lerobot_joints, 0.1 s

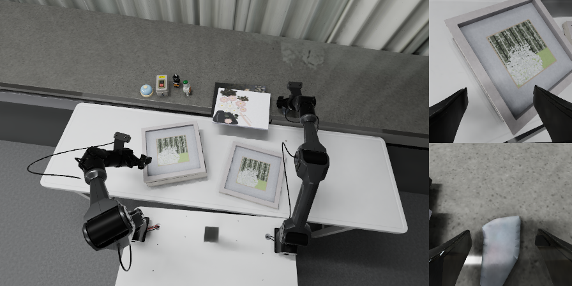R joints -1 131 -118 -1 39 -2, 602 -323 118, 65 -3 -76, -3 -100 2, 76. L joints 36 71 -41 -38 61 62, 245 310 154, 46 -34 -82, -29 -93 22, 85. Camera -110 6 1001, 46 1 -89, 7 -100 2
{"right_j1.pos": -0.7, "right_j2.pos": 131.5, "right_j3.pos": -117.9, "right_j4.pos": -0.6, "right_j5.pos": 39.0, "right_j6.pos": -2.3, "right_grip.pos": 77, "left_j1.pos": 35.6, "left_j2.pos": 70.9, "left_j3.pos": -40.9, "left_j4.pos": -38.5, "left_j5.pos": 60.8, "left_j6.pos": 61.8, "left_grip.pos": 86}

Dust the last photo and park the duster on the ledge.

{"right_j1.pos": -0.8, "right_j2.pos": 132.7, "right_j3.pos": -118.5, "right_j4.pos": 0.6, "right_j5.pos": 38.4, "right_j6.pos": -2.6, "right_grip.pos": 56, "left_j1.pos": 35.6, "left_j2.pos": 70.9, "left_j3.pos": -40.9, "left_j4.pos": -38.5, "left_j5.pos": 60.8, "left_j6.pos": 61.8, "left_grip.pos": 85}
